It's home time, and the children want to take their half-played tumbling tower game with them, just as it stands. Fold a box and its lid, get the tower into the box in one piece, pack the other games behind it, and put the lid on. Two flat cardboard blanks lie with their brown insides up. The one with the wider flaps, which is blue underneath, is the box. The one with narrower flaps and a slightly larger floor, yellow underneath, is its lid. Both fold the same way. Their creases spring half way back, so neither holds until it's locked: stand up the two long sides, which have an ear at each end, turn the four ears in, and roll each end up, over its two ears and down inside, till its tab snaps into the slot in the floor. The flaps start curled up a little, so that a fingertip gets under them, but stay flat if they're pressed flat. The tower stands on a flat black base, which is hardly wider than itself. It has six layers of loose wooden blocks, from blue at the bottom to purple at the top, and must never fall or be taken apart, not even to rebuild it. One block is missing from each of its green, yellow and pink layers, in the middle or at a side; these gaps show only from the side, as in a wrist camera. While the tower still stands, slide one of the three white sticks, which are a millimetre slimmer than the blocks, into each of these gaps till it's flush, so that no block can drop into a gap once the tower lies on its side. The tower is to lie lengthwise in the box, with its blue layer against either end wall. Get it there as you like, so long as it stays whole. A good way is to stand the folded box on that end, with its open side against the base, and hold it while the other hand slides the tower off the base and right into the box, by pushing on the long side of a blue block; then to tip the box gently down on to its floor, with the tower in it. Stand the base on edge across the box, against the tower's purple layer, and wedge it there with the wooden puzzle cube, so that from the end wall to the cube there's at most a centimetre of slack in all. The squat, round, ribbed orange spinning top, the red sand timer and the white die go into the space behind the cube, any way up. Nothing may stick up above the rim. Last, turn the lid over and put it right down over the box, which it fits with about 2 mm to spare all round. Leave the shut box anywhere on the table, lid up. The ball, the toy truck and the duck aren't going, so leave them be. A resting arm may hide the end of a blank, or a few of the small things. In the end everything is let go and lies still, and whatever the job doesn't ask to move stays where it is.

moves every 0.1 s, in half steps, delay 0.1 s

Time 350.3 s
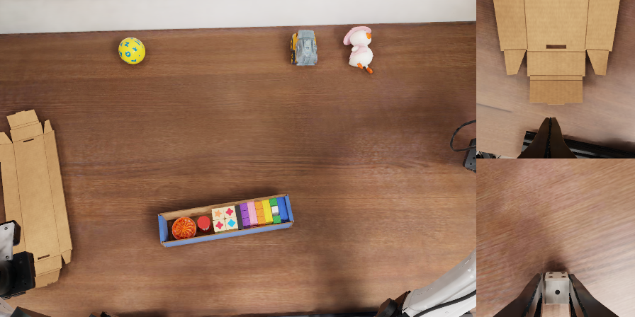C568 R638725337514592537594500466020 L398704268495599510596502528000

R500498500500500500491
R500500500500500500495
R500472500500500500495
R500446500500500500495
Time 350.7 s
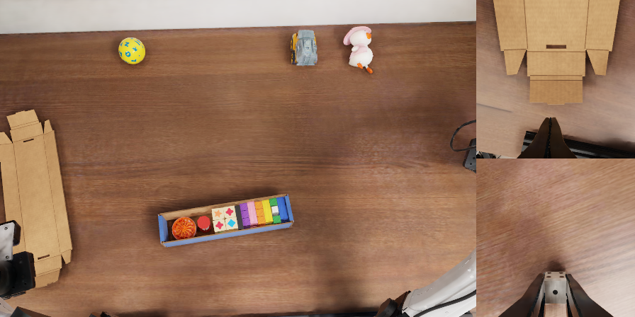C568 R638725337513592537594500466017 L398704268495599510596502528000

R465434528503488499505
R437424562507474494500
R410422589512462492500
R397426594514458493500
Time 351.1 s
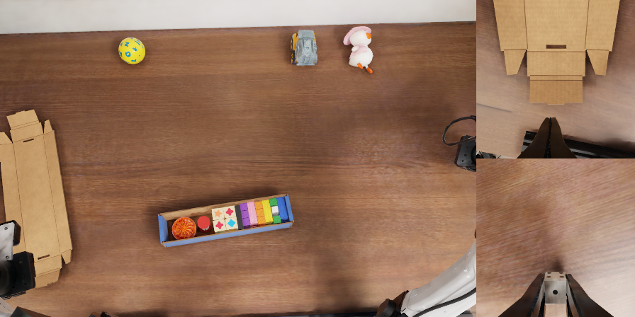C568 R626722341506595532597501476018 L398704268495599510596502528000

R390432585514456493500
R384436578513456495500
R377438570515456496500
R374438567516454498500
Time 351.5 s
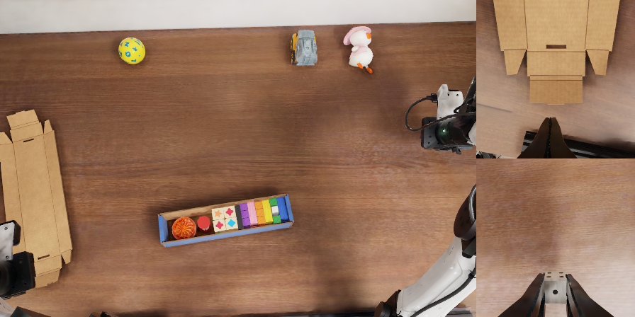C568 R608720350500595532600501497018 L398704268495599510596502528000

R367438557515454500500
R365436552515454500500
R362438544515454500500
R361440537514454502500
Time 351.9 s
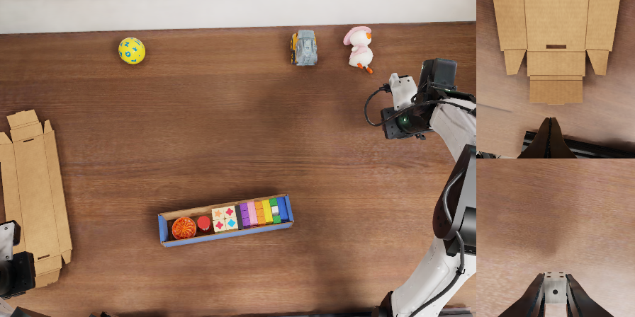C568 R585718356493595531598501521018 L398704268495599510596502528000

R359440527514454504500
R357442522514454504500
R355444512513454506500
R353446505513454506500
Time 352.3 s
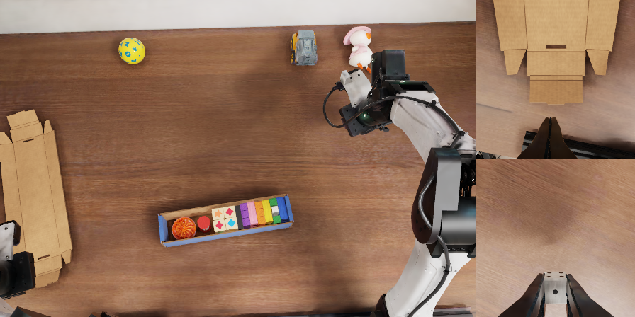C568 R561716358485595528590500544018 L398704268495599510596502528000

R352448493512452508500
R352448484512452508500
R353450476512452508500
R357450472511454509500
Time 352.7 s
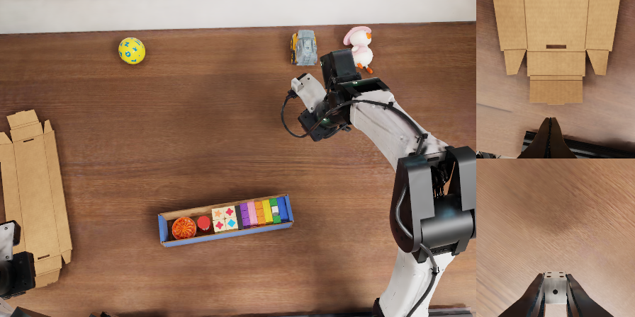C568 R536714354478595524576501566018 L398704268495599510596502528000

R359448462509454509500
R360448455509454509500
R364450446509454510500
R367452439509454510500
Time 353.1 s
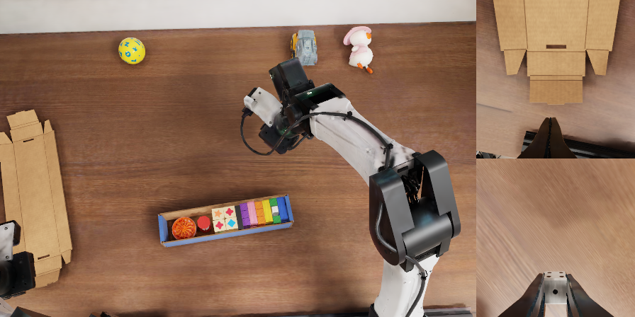C568 R513712345473594519557500582018 L398704268495599510596502528000

R375454431507454510500
R377452428507454510500
R380452420506454511500
R383456413506454511500
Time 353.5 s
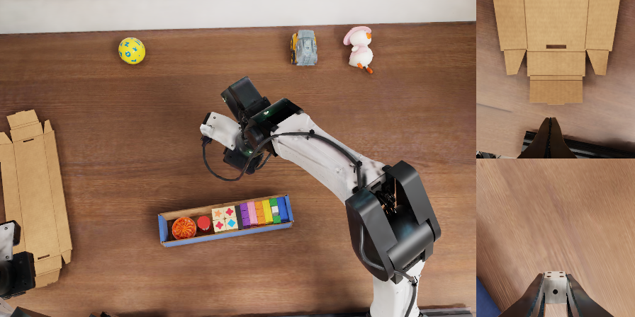C568 R493710331469594512535500594018 L398704268495599510596502528000

R391458406504454511500
R393458400503454512500
R399458396503454512500
R406460391501454512500
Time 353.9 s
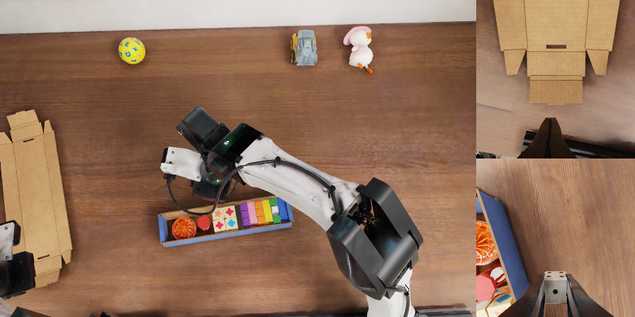C568 R475707311466594503508500600018 L399704268495599510596502528000

R421464397500458511500
R430468406500462511500
R454490445500476511500
R471508476500486509500
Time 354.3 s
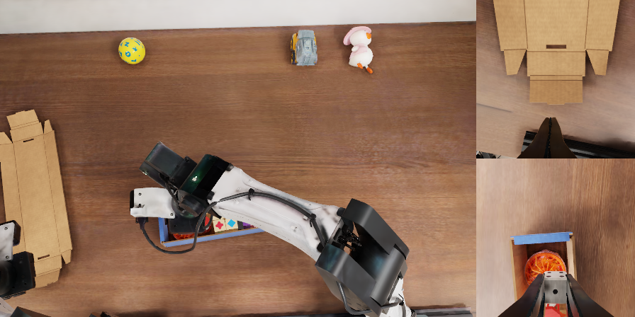C568 R465706296465594497490500600018 L399704268495599510596502528000

R484510497499494508500
R497514497497496503500
R501510494
R498504495
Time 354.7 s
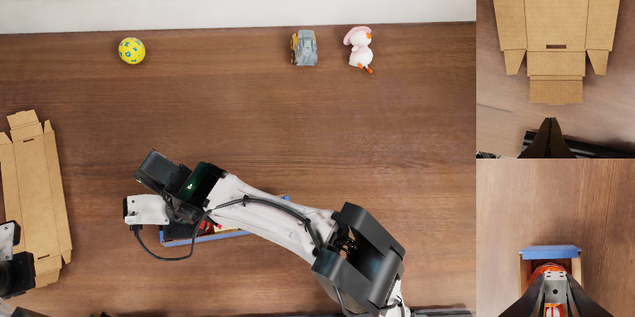C568 R462707295463593497488498599018 L399704268495599510596502528000

R498502495
R497502497
R497502497
hold
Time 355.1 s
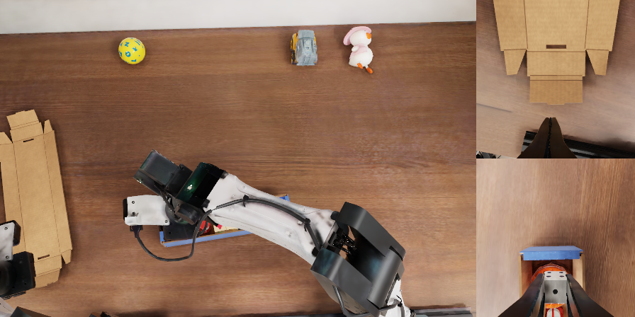C568 R462707295462592497487498599018 L399704268495599510596502528000

hold
hold
hold
hold
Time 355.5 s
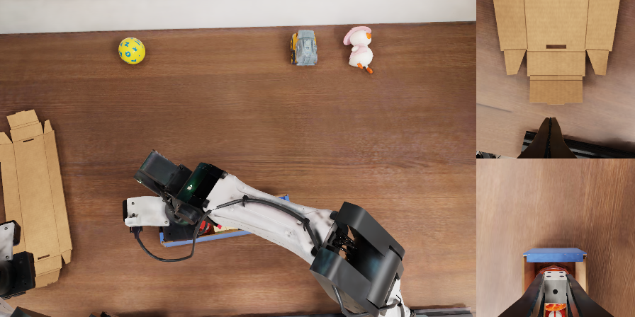C568 R462707294462592495486499599018 L399704268495599510596502528000

hold
R500506500
R500510500
R503514499
R503516499
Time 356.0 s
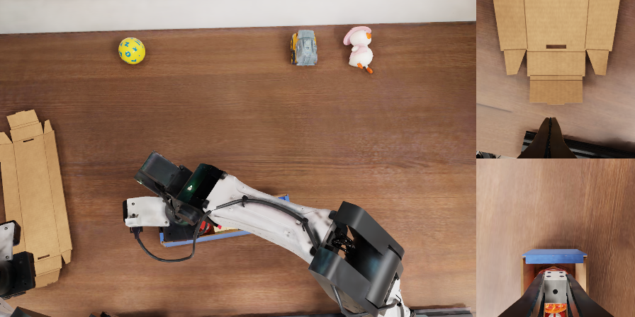C568 R462708294461592495486499599018 L399704268495599510596502528000

R500516500
R500516500
R500516500
R502516501
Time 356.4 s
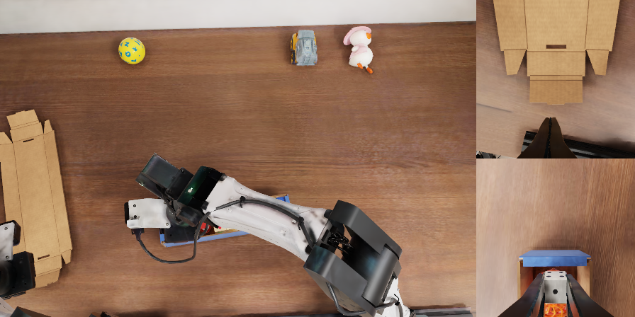C568 R462711294461592495486499599018 L399704268495599510596502528000

R502510501
R502512501
R500512500
R500512500
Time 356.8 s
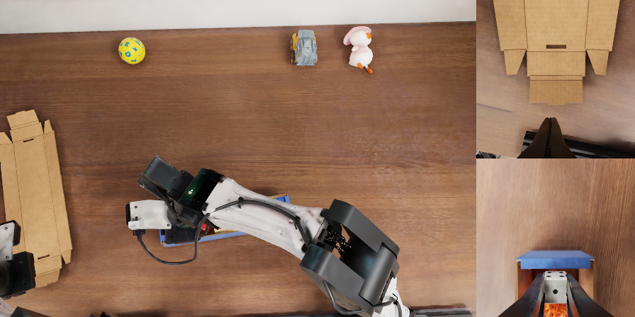C568 R462713294461592495486499599018 L399704268495599510596502528000

R503514499
R502514501
R502510501
R500512500
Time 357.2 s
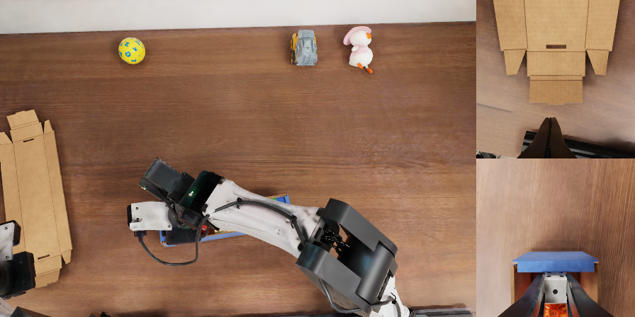C568 R462715294461592495486499599018 L399704268495599510596502528000

R500512500
R500510500
R502506501
hold
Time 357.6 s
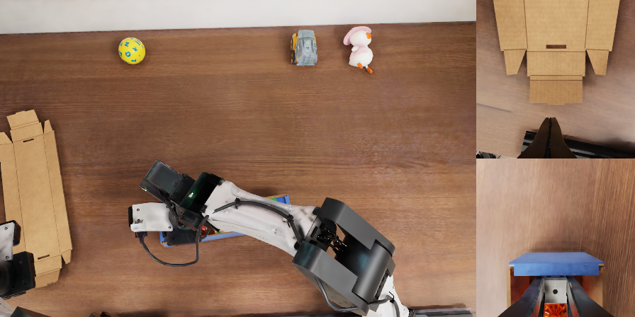C568 R462717294462592495486499599018 L399704268495599510596502528000

hold
hold
R500500500500500500514
R500500500500500500506
hold
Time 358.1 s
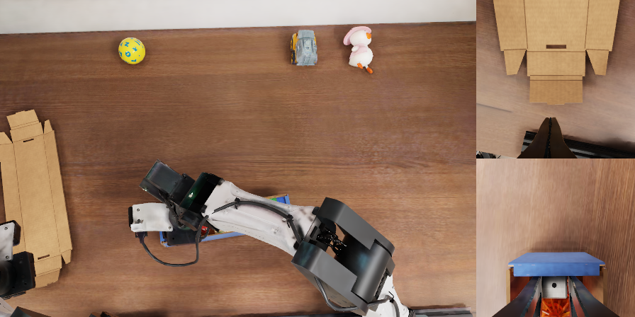C568 R462717294462592495486499599024 L399704268495599510596502528000

hold
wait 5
R500486500
R502474501
R500454500
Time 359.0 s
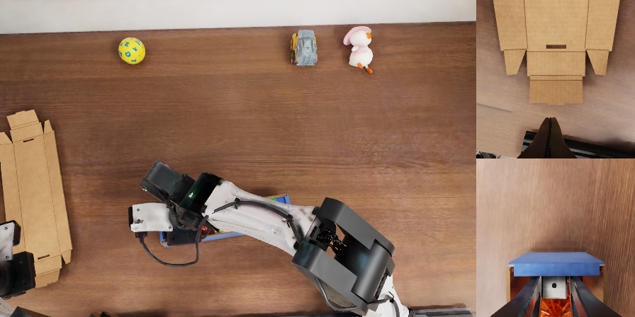C568 R462718293462592495486500599024 L399704268495599510596502528000

R494432504
R484430511505500509500
R481436513506500511500
R482442512506500511500
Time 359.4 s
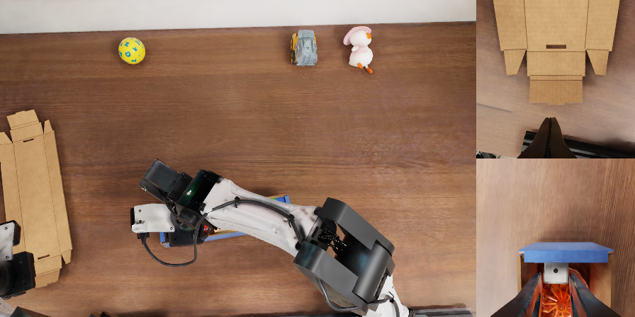C568 R464716292467594492486503599023 L399704268495599510596502528000

R482444512506500511500
R482446512508500512500
R482448512508500512500
R485454509506500511500
